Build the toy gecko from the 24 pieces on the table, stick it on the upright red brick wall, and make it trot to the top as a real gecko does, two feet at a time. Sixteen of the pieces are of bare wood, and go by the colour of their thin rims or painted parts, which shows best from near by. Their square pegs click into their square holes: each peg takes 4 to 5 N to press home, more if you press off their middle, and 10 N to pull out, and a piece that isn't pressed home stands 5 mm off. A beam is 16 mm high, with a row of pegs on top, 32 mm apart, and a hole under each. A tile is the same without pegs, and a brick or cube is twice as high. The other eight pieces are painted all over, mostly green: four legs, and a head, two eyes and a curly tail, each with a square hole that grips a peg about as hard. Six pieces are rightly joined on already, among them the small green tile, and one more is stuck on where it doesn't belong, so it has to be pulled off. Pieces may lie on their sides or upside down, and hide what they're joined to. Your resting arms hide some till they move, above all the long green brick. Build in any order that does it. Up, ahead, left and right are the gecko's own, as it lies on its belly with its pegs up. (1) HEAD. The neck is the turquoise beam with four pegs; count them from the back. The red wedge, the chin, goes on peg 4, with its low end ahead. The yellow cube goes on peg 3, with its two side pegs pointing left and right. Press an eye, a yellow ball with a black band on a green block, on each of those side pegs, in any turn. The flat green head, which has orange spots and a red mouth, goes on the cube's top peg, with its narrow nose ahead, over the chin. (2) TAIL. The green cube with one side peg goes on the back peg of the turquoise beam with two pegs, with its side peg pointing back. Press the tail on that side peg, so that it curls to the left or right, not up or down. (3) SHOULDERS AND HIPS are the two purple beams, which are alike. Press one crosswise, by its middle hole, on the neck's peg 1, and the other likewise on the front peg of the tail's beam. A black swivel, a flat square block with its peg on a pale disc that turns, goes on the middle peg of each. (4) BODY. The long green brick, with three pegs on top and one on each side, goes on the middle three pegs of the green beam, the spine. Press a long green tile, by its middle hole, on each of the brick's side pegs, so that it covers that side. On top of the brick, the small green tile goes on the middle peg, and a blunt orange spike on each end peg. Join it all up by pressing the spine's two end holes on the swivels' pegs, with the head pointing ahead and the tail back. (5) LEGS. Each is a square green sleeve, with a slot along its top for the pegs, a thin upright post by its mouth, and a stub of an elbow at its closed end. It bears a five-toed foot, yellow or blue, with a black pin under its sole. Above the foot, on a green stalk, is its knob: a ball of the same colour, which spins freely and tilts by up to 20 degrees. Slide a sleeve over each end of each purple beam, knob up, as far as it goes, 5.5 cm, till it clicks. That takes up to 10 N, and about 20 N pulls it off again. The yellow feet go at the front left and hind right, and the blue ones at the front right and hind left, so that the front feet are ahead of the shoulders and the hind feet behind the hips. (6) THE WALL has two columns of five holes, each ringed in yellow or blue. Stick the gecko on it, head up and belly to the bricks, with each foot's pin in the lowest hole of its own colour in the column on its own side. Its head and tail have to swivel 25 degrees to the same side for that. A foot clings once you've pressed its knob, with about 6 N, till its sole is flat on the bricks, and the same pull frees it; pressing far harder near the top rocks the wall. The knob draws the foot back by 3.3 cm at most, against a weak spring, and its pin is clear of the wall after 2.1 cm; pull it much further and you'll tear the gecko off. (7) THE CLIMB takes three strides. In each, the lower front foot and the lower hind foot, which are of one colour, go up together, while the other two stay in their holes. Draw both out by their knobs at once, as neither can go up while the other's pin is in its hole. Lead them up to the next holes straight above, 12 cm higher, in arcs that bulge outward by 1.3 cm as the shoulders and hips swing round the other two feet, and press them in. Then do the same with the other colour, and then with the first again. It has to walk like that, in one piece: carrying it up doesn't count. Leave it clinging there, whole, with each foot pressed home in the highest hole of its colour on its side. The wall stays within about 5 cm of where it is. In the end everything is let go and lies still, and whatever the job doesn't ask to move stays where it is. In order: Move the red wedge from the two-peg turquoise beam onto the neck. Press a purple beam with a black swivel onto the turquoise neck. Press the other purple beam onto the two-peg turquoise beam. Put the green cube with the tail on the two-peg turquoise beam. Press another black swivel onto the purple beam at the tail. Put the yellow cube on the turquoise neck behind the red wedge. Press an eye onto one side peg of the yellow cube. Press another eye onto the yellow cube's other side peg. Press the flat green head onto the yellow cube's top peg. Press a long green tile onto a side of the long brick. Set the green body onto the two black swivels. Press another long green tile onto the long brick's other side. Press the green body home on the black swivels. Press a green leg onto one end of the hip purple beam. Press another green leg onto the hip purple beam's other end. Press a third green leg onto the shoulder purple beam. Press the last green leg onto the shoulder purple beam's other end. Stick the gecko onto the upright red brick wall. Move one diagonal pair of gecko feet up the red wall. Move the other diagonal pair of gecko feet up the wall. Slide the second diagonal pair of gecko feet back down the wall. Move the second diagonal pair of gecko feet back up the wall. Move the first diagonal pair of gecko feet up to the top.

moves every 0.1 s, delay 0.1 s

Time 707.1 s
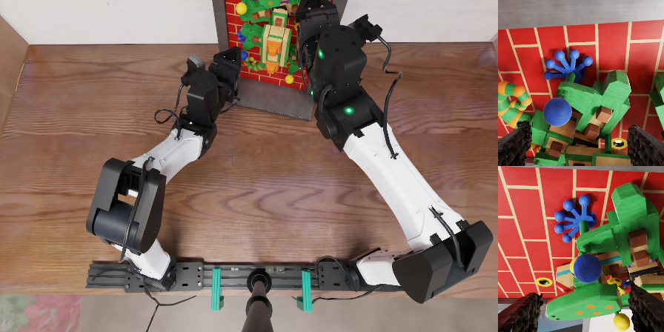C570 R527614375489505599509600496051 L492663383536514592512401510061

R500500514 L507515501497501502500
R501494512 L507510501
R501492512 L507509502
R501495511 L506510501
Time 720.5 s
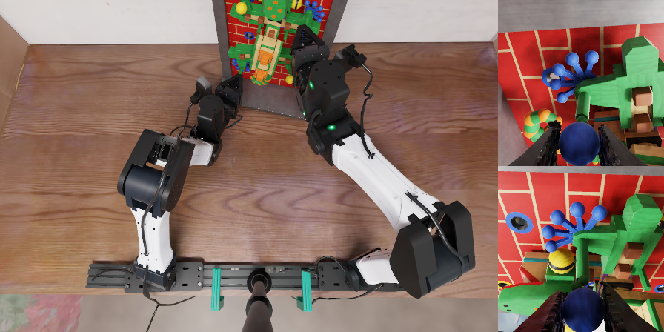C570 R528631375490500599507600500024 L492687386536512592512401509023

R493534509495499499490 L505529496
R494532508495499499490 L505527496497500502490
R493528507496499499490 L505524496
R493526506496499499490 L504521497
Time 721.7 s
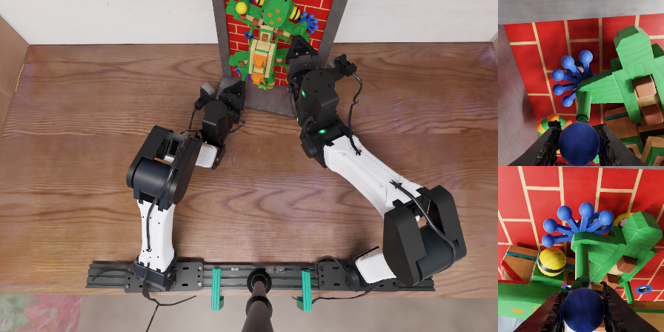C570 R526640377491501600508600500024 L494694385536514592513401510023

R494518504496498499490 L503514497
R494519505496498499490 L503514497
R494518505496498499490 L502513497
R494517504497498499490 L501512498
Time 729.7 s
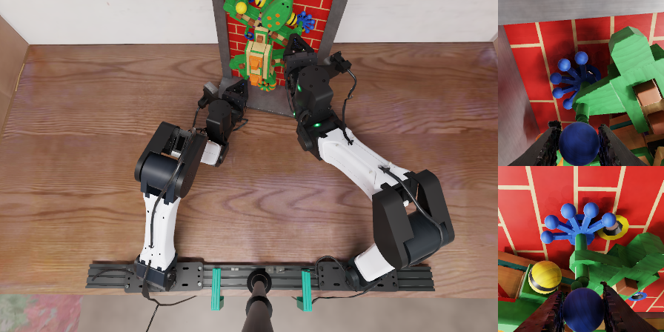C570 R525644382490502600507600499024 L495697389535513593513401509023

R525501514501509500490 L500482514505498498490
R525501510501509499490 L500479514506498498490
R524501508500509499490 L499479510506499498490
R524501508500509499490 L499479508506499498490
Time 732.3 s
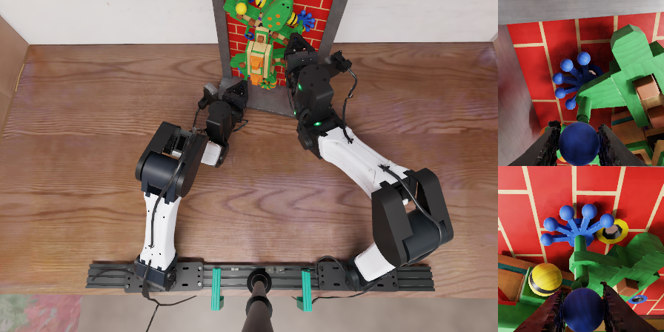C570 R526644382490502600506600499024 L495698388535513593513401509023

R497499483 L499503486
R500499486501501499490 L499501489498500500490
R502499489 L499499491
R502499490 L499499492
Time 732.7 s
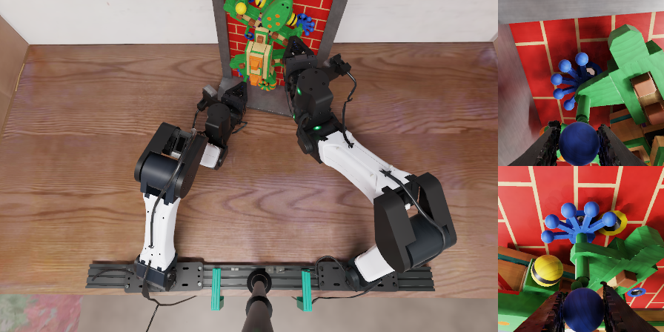C570 R525644380490502600506600499024 L495697386535512593513401508023

R502499490 L499499492
R502498490 L499499492
R502499490 L499499492
R501498492 L500500494
R500500493 L501501496
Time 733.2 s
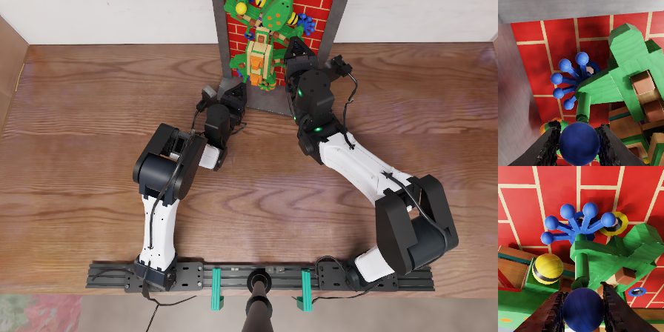C570 R525644379490501600506600499024 L494697385535513593513401509023

R500501493 L501501498
R500501493 L501501498
R500501494 L501501498
R500501494 L501501498
R500500494 L501501498
R500501494 L501501498
R500500494
R500501494
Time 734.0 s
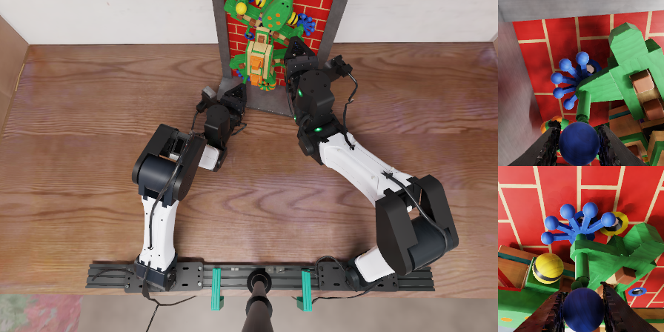C570 R525644379490501600506600499024 L494697385535513593512401509023

R500500494
R500501494
R498500490
R496499487
R496499487
R498499490
R499497493 L500499500
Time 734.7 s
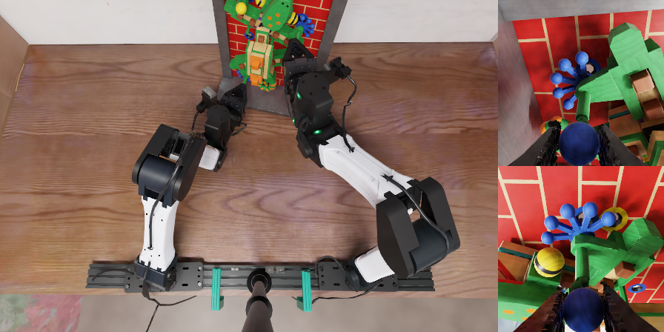C570 R525643378491501600507600499024 L494697385535513593512401509023

R500494494 L499498500
R503487495 L497493500
R506480496 L496490501
R507468497 L494482502
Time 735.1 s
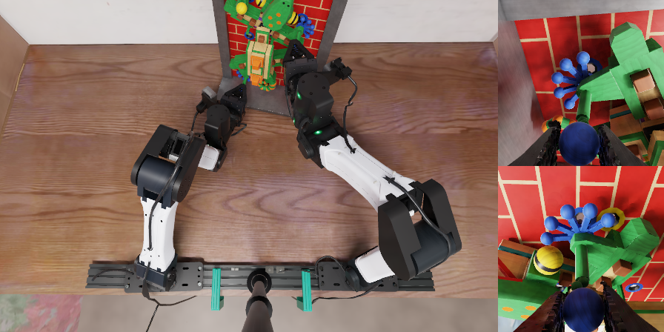C570 R525644377491503600507600497024 L494697384535515592513401511023

R507458497503500501490 L492475503
R507450497504500502490 L491467504504500499490
R506446497505500502490 L492462505504501499490
R502447497506499502490 L494459505504501499490
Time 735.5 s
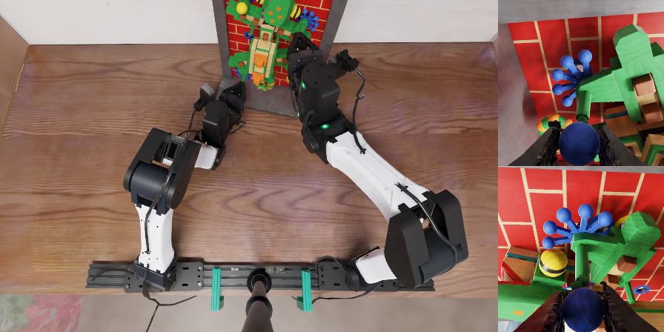C570 R527635377492506600509599495024 L493691384534517592514402513023

R499450497505499502490 L496458505504501499490
R496453496505498502490 L499458505505501499490
R494454496505498502490 L501457506505501499490
R492458497505498502490 L503457507505501498490
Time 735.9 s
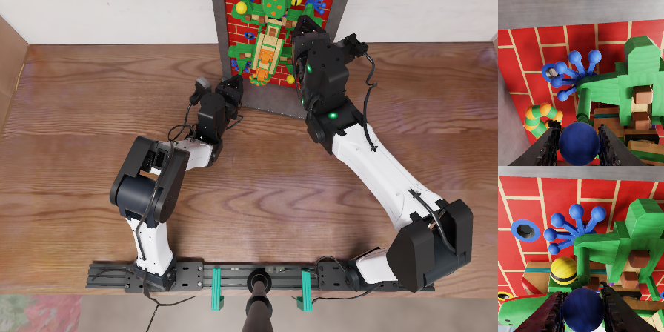C570 R528625378493506600508600495024 L492682383534518592514402514023

R491461498505498502490 L504457508505501498490
R491468499504498501490 L506463507505501499490
R490475500504498501490 L508470506504501499490
R491481501503499501490 L507478506503501499490
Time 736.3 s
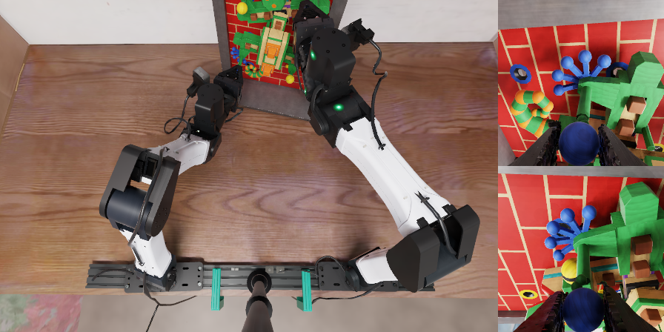C570 R527617378492504600508600497024 L492673383534516593513402512023

R492486501 L506483507
R493488500 L504486507
R494489500 L503488507503500499490
R494490500 L503489506
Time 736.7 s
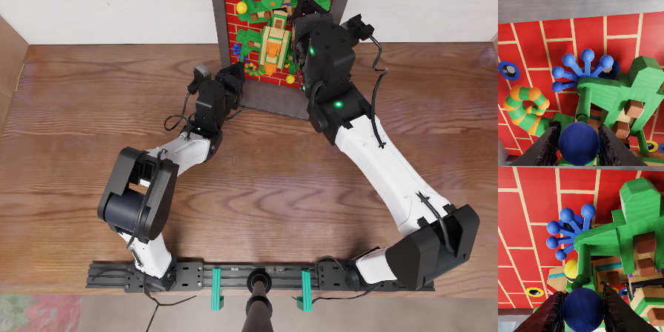C570 R526616378492503600507600497024 L493671383535515592513402511023

R494490500 L503489506
R495490500 L503489506
R494491500 L503490506
R494491500 L503489506
R495491500 L503489506
R495491500 L503489506
R494491500 L503490506
R494491500 L503489506
R495491500 L503491506
R495492500 L502492505
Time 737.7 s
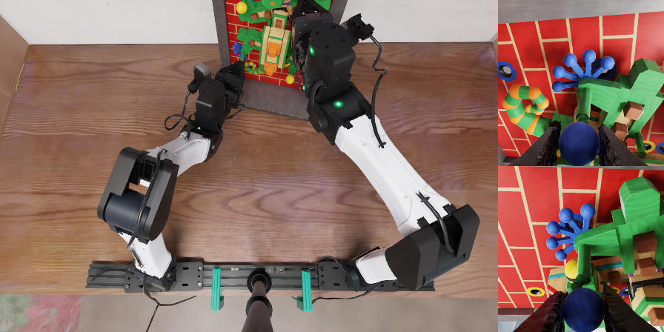C570 R526615378492503600507600498024 L494670384535515593513401511023

R495492500 L502493505
R495492500 L502493505
R495492500 L502493505
R496493500 L502494505
R497494499 L501495505
R497495499 L501496504
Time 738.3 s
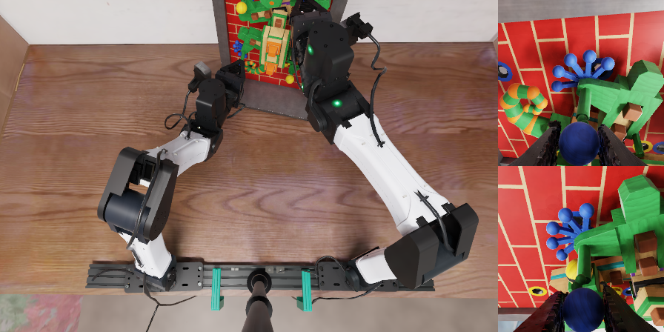C570 R526615378492503600507600498024 L494669384535514593513401510023

R498495499 L501496504
R498495499 L501496504
R498495500 L501496504
R498495500 L501496504
R498495500 L501497504
R498496499 L501499503
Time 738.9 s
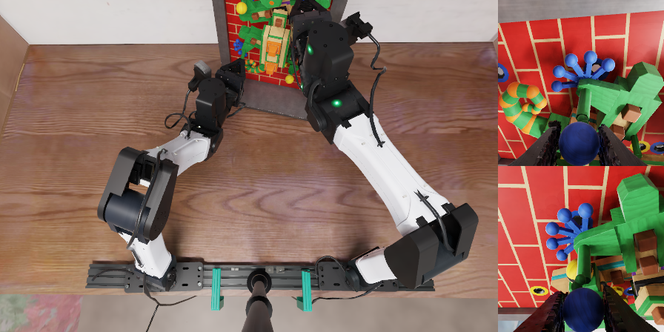C570 R525614378492502600507600499024 L494668384535513593512401509023

R499498500 L501501502
L500502502
R499498500 L500502502
L500502502
L500502502
L500502502
L500502502
L500503502
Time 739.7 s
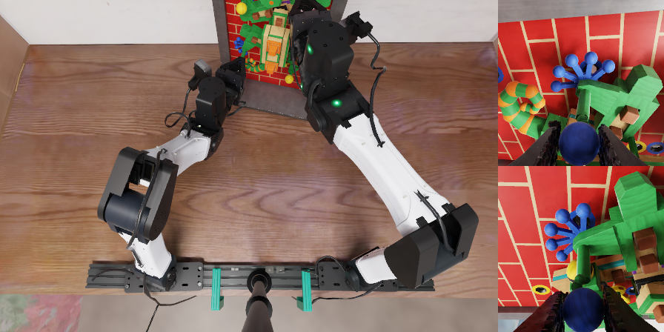C570 R525614378492502600507600499024 L494667384535512593512401508023

L500504501
L500504501
L499504501
R503498503 L500505502
R506497505501501500490 L500506503
R506498505 L500506503
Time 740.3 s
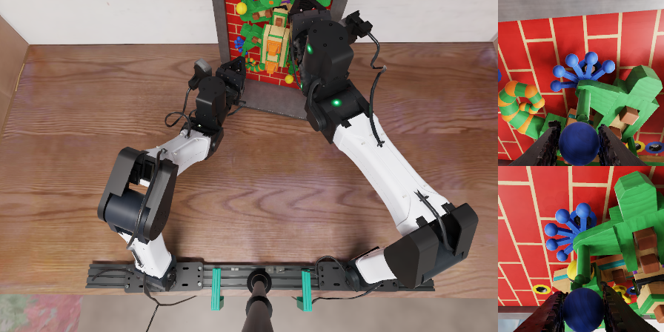C570 R525613378492501600507600499024 L494667385535512593512401508023

R505498504 L500506503
R505498505 L499506504
R506497506501500501490 L500507506
R507498506 L499508507499499501490
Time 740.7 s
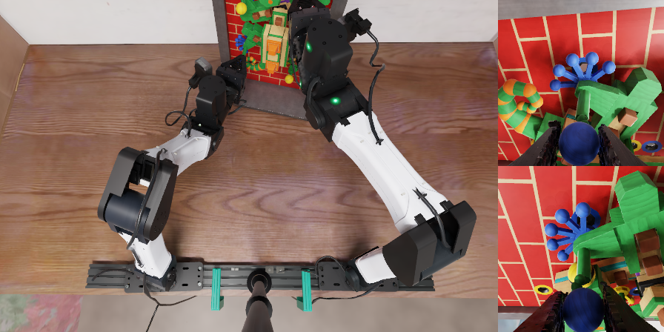C570 R525613379492501600507600500024 L495666385536511593512401507023

R507498506 L500508509500500500490
R506499506 L500508510
R506500505 L500508509
R506501504 L499508508
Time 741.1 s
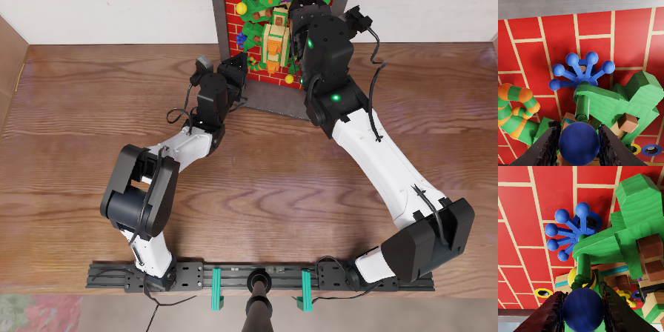C570 R525613381491500600507600500024 L496666387536510593512401506023

R506501503 L499508507
R506501503 L499508506
R506501502 L498508505
R506501502 L498508505
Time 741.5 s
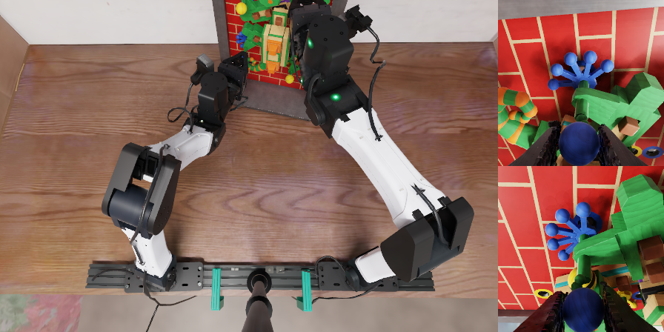C570 R525613381491500600507600500024 L496666387536510593511401506023

R506501502 L498508504
R506501502 L499508504
R506501502 L498508504
R505501502 L498508504
R505501501 L498508504
R504501501 L498508504
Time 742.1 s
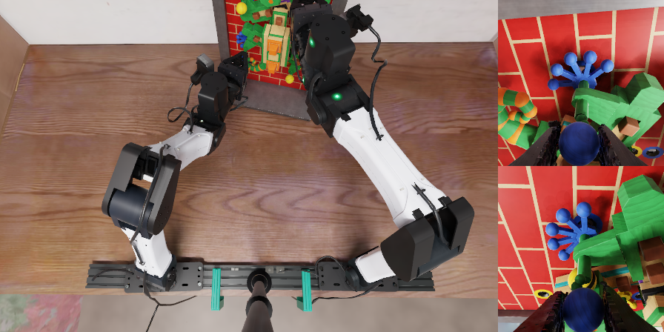C570 R525613381491500600507600501024 L496666387536510593511401506023

R504501501 L498508504
R504500501 L499508503
R504500500 L500507502
R503500500 L500506501
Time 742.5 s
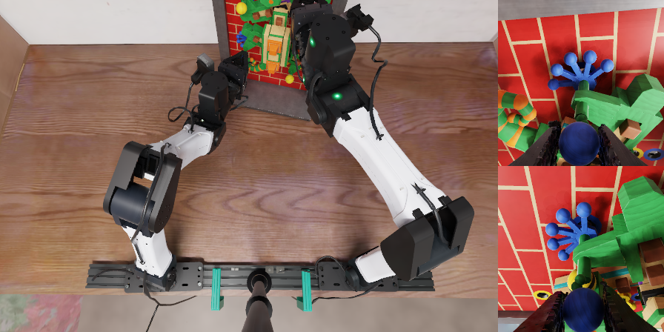C570 R526613381491500600507600500024 L496666388536510593511401506023

R503500500 L500505500
R503500500 L500506499
R503500500 L500506499
R503500500 L500506499
R503499500 L500506499
R503500500 L500506499
R503500500 L500506499
R503500500 L500505499
R503500500 L500505499
R503500500 L500505499
R506503505499503500490 L499501503499499501490
R510507510499505500490 L498498507500499500490
R514508514498507499490 L498495510501498500490
R519510517498508499490 L497491512503498500490
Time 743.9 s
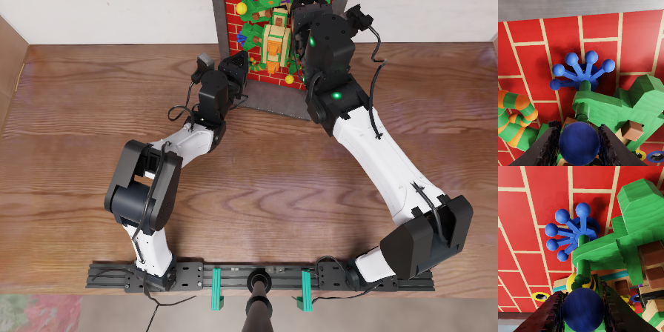C570 R526613382491500600507600500024 L496667389536510593511401507023

R522511516498509499490 L496490512503497500490
R522511512497509499490 L495488508503497499490
R500500500500500500490 L500500500500500500490
L500500500
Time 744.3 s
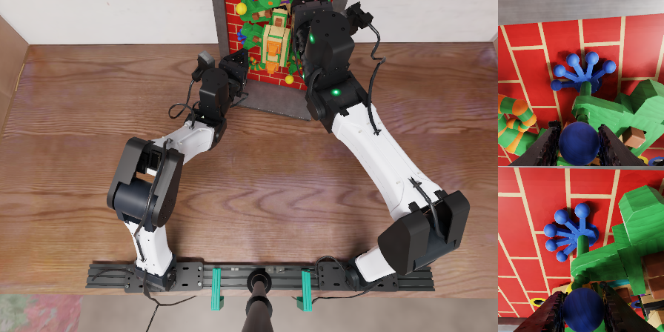C570 R526614384492500600506600501024 L496667391536510593511401506023

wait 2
R501501501500500500540 L500499500500500500540
R501501501500501500540 L500499500500500500540
R499505500498500499522 L499499501500499500523
R494507499497498499500 L498499501
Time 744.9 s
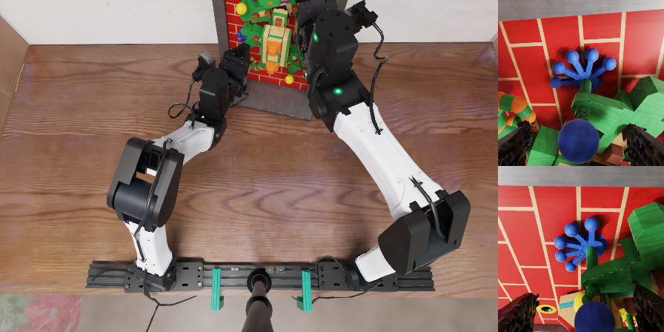C570 R529612384494497600505600503062 L497667391537510592511401506061

R492507499497497499500 L498500501
R492507499497497499500 L498499501
R493507490497497499500 L494499493
R493507480497497499500 L490498484
R497515469497497499500 L483493474500499500500
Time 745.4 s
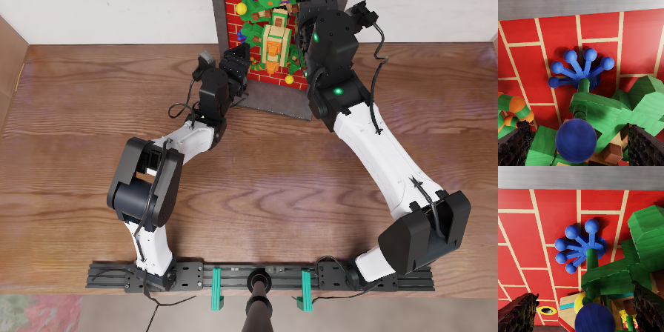C570 R529612384494497600505600503062 L497667390537509592511401506061

R500525462496497498500 L476485466500499499500
R497542469494497497500 L477465471503499498500
R492555478492496497500 L479455478504499497500
R489558487491496497500 L484461483503499497500
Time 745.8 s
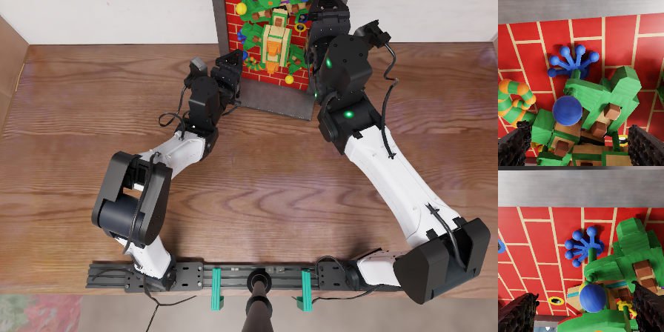C570 R534613374496494600504600506062 L492662383538508592510401504061

R488562490491495497500 L487465486
R488559489493495497500 L489465488500500498500
R488556488493495497500 L491461491502500497500
R487557489492495497500 L493448495505499496500
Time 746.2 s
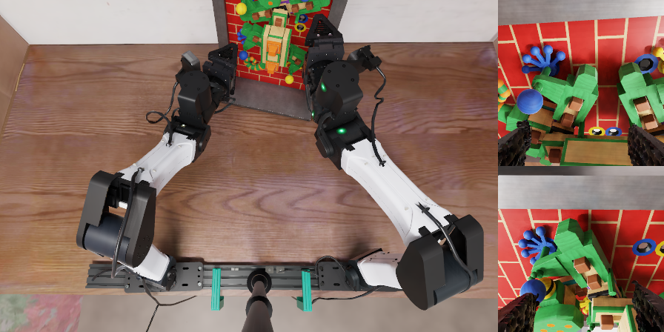C570 R534629372496497600505600503062 L490652379540508591509401505061

R487558489493495497500 L495445496505499495500
R486557490493495497500 L496449497505499496500
R486564493491495496500 L497455498505499496500
R485570495490495496500 L499460499504499496500
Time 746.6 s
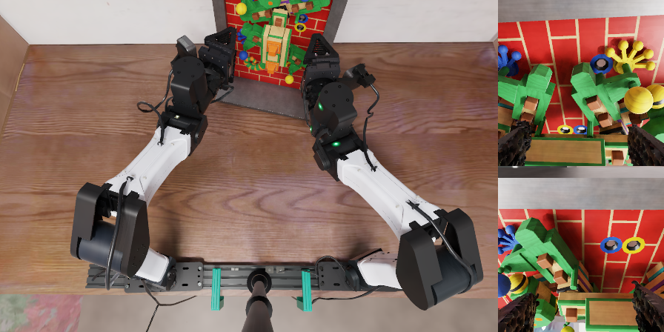C570 R535637370496495600504600505062 L490640380541504591507400502061

R485572496489495496500 L499466499503499497500
R484573496489494495500 L501471501503499497500
R484572495489494496500 L504477502502499497500
R484569495489494496500 L504484503501498498500
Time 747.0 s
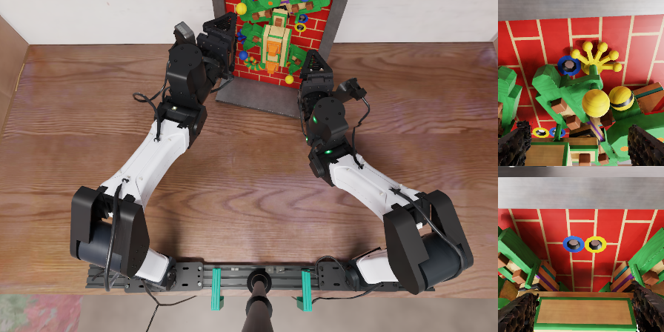C570 R535650370496496600504600504062 L491632381542500591505400498061

R483569496489494496500 L502493503
R483565496490494496500 L502501502
R483563495489494495500 L500504502498498499500
R483552493490494495500 L499502501498498499500
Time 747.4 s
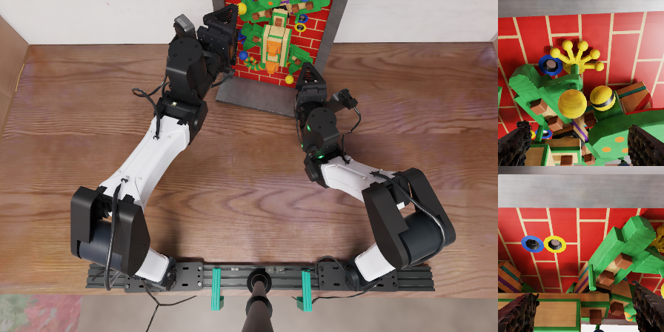C570 R534662372496498600505600502062 L492628381542498591504400497061

R483545493491494496500 L499502501
R483542494491494496500
R483545495491494496500
R484542494491494496500
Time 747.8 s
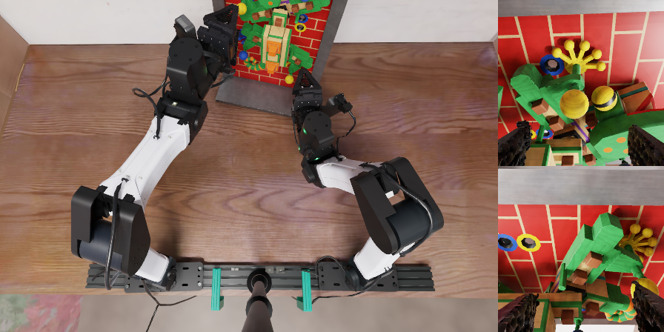C570 R533669373495500600506600500062 L492628381542499591503400497061

R484537493491494497500
R484532494492494497500
R483531496493494497500
R482531497493494497500 L498499501
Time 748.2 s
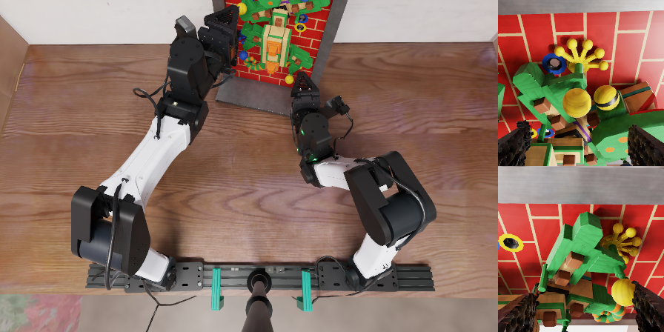C570 R533673374495502600506600499062 L492629381542500591503400498061

R481529499493494497500 L498499501
R481523499494494498500
R481519498495494498500
R482517496495494498500
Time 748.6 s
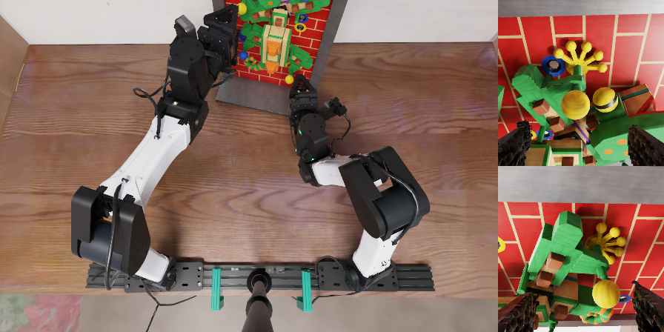C570 R532676375495504600507600497062 L492629382541500591503400498061

R483517495495494498500
R483517495495494498500
R483517495495494498500
R482517495495494498500
R483517495495494498500
R486515496495495498500
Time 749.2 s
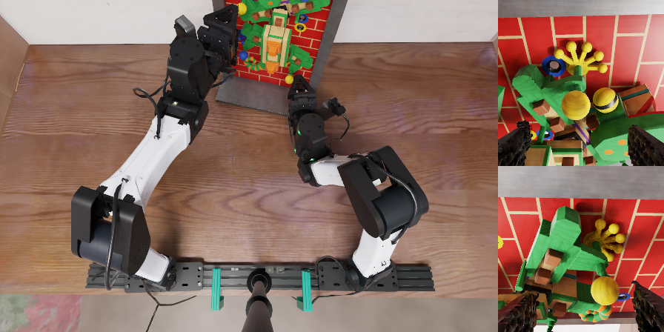C570 R531677375494504600507600496062 L492629382541500591503400498061

R489514497496496498500
R489514497496496498500
R489513497496496498500
R489512496496496498500
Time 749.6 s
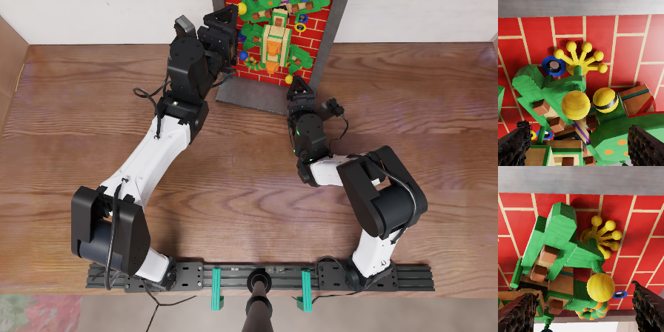C570 R531678374494505600507600496062 L492629382541500591503400498061

R489512497496496499500
R489512497496496499500
R489512497496496499500
R489512497496496498500
R489512496496496498500
R492509497497497499500
R493509497498497499500
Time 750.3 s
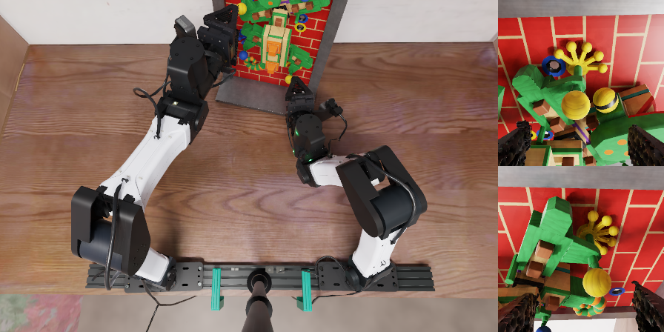C570 R530679374493506600508600495062 L492629382541500591503400498061

R493509498498497499500
R494509498497497499500
R494508497498497499500
R494507497498498499500
R495508497498498499500
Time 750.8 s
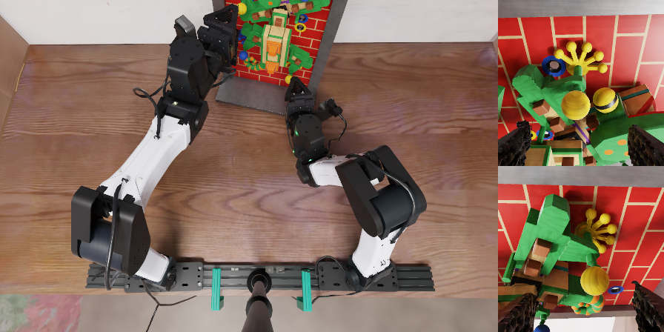C570 R529679374492506599508600494062 L492629382541500591503400498061

R495507498498498499500
R495507497498498499500
R495507497498498499500
R495507497498498499500
R495507498498498499500
R495507498498498499500
R495507498498498499500
R495507498498498499500
R493509505498498499494 L503501507500500500493
R491512511498498499494 L506502513500500500493
R491511511 L506503513
R493510510 L505504512
R494507510 L505502510
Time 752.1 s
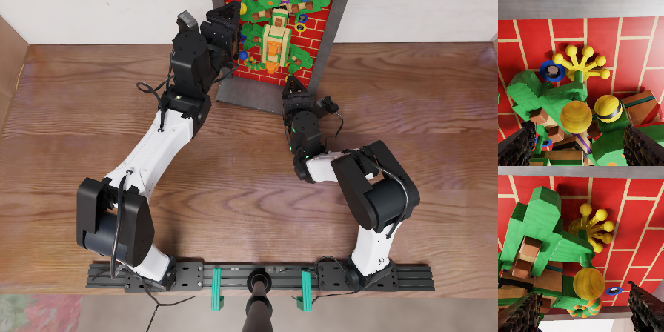C570 R528681377491506599508600494057 L493629385541500591503400498055

R495508510 L505500509
R497508509 L505502509
R498508507 L504502507
R498508507 L505502506
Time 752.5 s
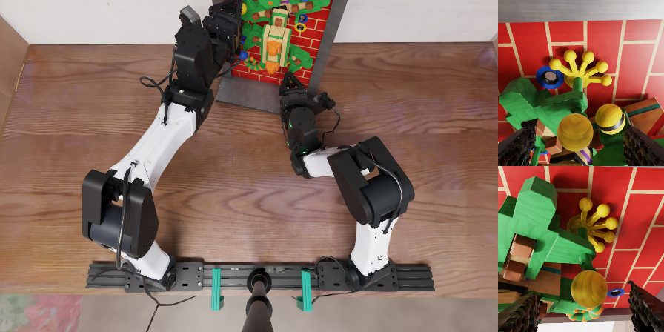C570 R526681380491506599508600494057 L494629389541499591503400498055

R498507508 L505502507
R499508508 L505501507
R500507505 L505502504
R502507503 L504502501
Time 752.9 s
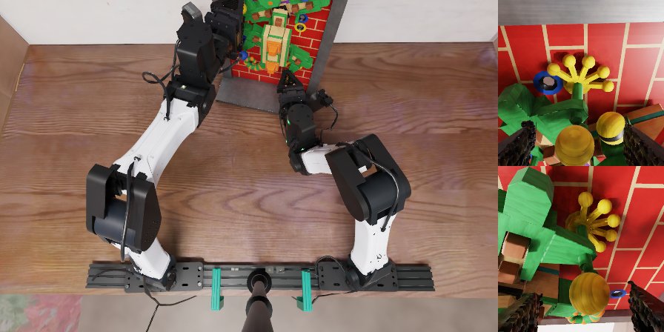C570 R524681382490506599508600495057 L495629391541499591503400498055

R502507502 L503502500
R503507502 L503502500
R503507502 L503502500
R503507502 L503502500
R503508502 L503501500
R503507502 L503501500
R503506501 L503501499
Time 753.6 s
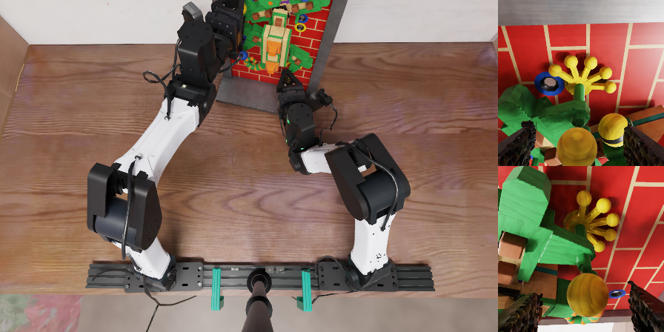C570 R524682383489507599508600494057 L495629391541500591503400498055

R502504501 L502501499
R502504501 L502501499
R502504501
R502504501
R503504501
R502503501
R501502500
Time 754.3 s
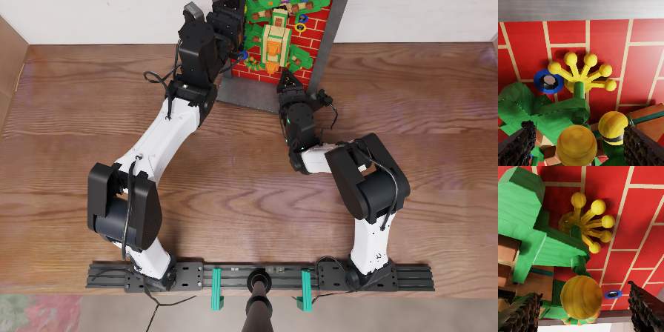C570 R525682383490508599508599493057 L496629391541499591503400498055

R500502500
R500502500
R501502500
R501502500
R500502500
hold
hold
R501502500
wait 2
R504501500500502499500
R507500501500504499500
R509499501500506499500
R509499501500505499500
R507499501501505499500
R506499500501503500500
